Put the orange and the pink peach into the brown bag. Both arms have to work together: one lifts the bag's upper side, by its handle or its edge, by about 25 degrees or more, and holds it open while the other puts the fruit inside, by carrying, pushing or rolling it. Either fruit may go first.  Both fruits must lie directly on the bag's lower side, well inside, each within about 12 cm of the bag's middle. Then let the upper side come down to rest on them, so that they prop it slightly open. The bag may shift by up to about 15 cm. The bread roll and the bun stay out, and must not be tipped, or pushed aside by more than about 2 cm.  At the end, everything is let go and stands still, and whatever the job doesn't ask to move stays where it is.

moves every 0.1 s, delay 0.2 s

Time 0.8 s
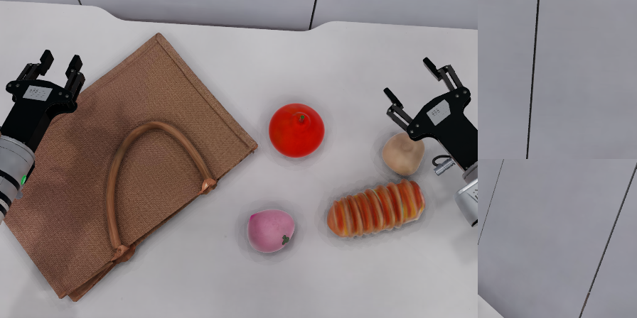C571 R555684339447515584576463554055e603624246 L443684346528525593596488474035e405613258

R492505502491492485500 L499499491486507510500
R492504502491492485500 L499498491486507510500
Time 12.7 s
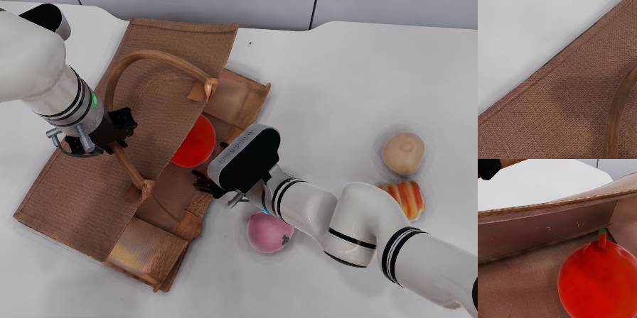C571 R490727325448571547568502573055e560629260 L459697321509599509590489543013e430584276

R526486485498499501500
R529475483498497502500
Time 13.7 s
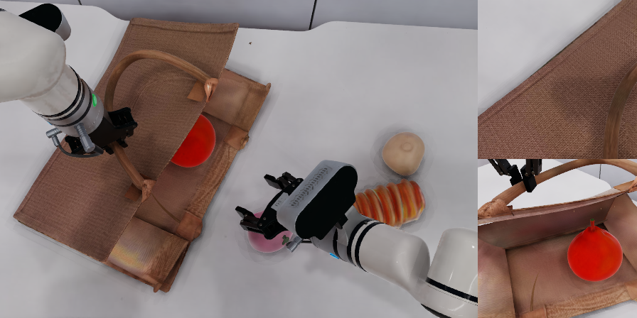C571 R507709305443569544565506576055e597632245 L459697321509599509590489543013e430584276

R515503486
R512502488500502498500
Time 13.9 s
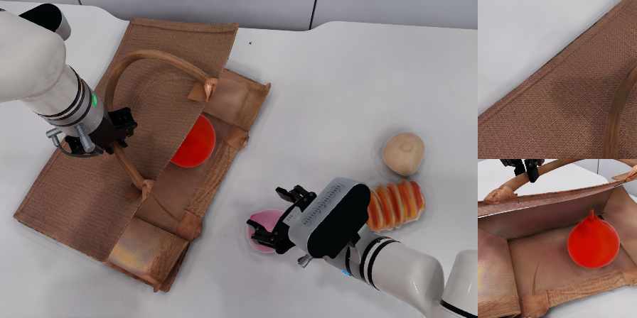C571 R512709299445570545566504575055e602633239 L459697321509599509590489543013e430584276

R511501488500502498500
R511502488500502498500
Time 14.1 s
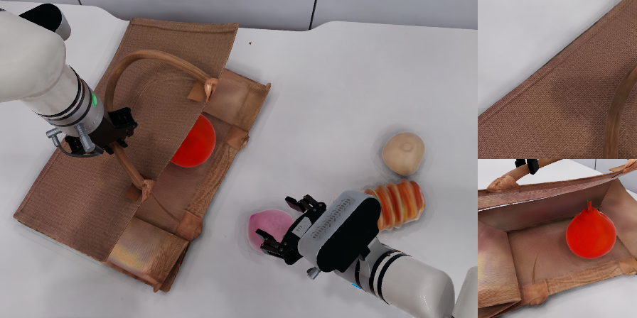C571 R514710298446571546567503574055e603634236 L459697321509599509590489543013e430584276

R510502491
R508501492500501498500
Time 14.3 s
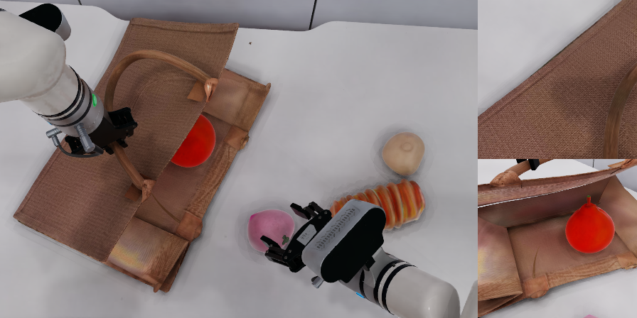C571 R516710295447571546568502574055e604635233 L459697321509599509590489543013e430584276

R507501494
R506501494
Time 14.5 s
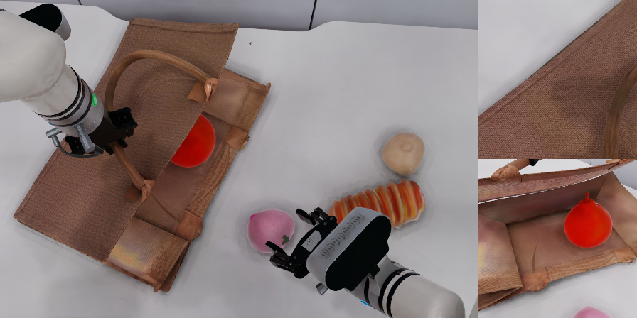C571 R518710293449572547568501573055e605635231 L459697321509599509590489543013e430584276

R507501495500501499500e500506486
R506501494e499508485
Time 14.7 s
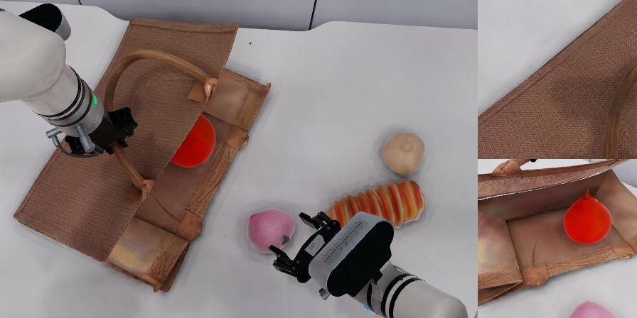C571 R518710292449572547569501573055e606636229 L459697321509599509590489543013e430584276

R503502493
R501501496
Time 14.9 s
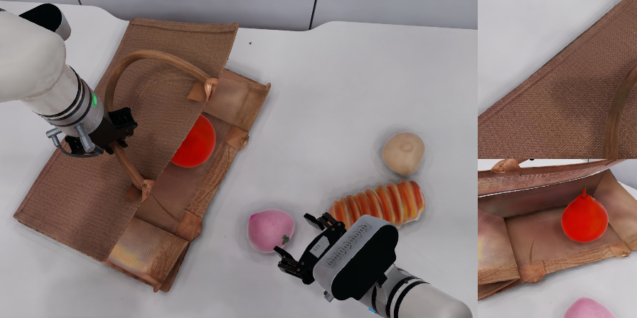C571 R520710292450572548569500573055e606636227 L459697321509599509590489543013e430584276

hold
hold
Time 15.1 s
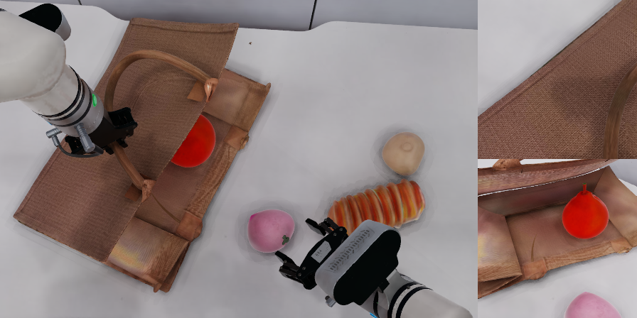C571 R520710290450572548569501572055e606637225 L459697321509599509590489543013e430584276

hold
R501516500
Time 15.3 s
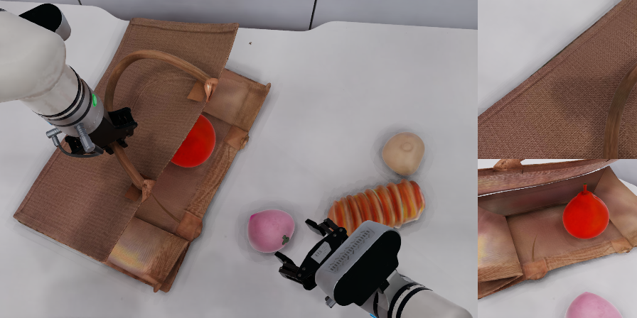C571 R520710290450572547569501572055e606637225 L459697321509599509590489543013e430584276

R501531500
R500530498
R498525499e487514491
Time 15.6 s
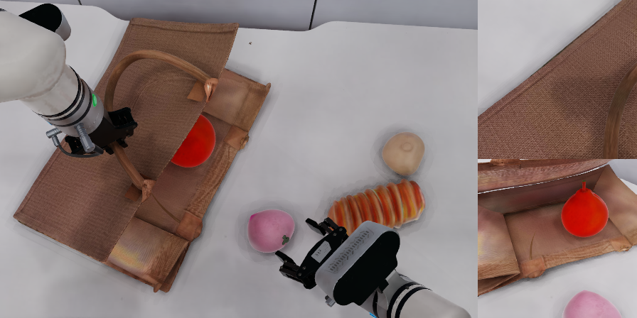C571 R521716290450573548569500572055e605639224 L459697321509599509590489543013e430584276

R498528499e484515490
R498528498
